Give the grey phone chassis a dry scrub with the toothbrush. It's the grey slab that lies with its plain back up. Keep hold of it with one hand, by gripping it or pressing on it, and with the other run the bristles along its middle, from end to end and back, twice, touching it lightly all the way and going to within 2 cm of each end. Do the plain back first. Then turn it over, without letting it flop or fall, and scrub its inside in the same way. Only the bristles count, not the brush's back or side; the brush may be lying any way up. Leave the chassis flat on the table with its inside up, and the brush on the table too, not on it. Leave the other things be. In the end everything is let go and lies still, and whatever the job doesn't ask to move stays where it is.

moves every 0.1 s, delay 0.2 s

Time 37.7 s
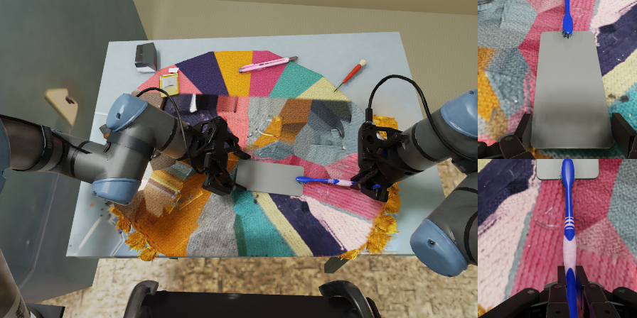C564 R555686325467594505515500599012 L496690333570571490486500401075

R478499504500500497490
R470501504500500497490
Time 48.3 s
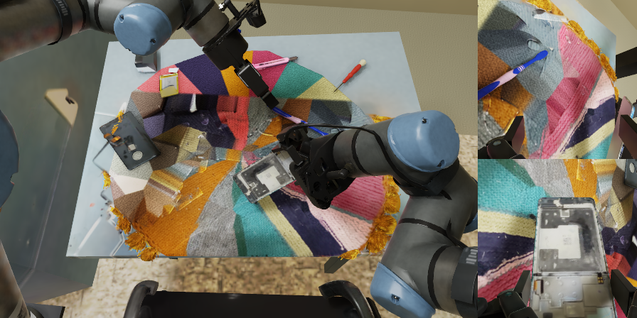C564 R514664327449582527452447569075 L511657359560570460511444418087

R503528508462533520490 L518539527532539479460
R503533507466528516490 L515544523526533483460
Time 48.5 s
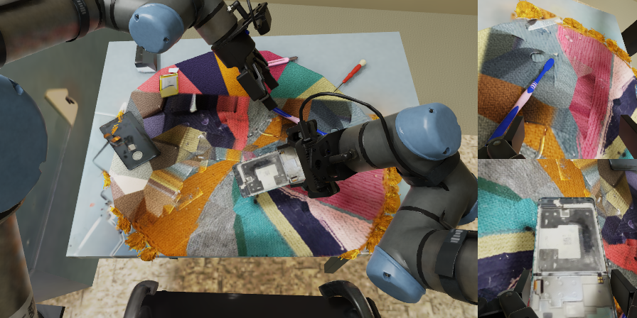C564 R515668329443579521475459588075 L514662365559570460483462409087

R503536506471523513490 L512547518521527486460
R502532504484512507490 L507540509511514493474
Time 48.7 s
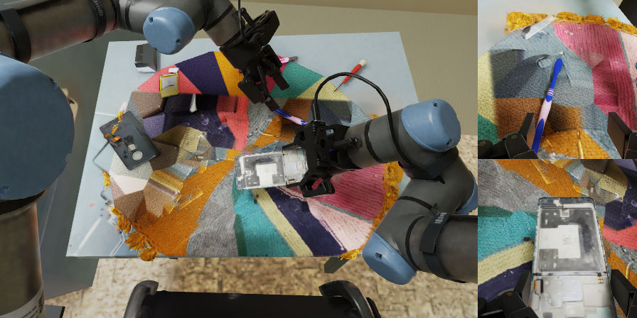C564 R515674330437576515498480598075 L517669370558571460458484411062

R501525502493506503490 L503530504505506497481
R500512500 L501515500500500500493
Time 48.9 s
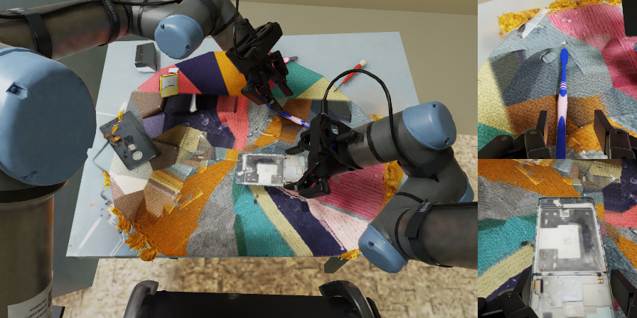C564 R516680331433573511512497599075 L519677373558571459444498417040

R500506500 L501508499
L501502498
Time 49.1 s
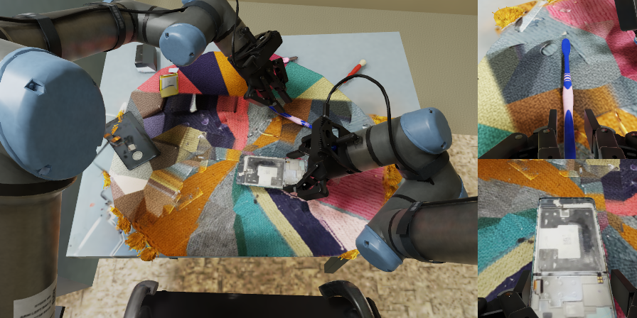C564 R516684331432573510515500599075 L520682373558571460442500418028

L501502499
L501502499
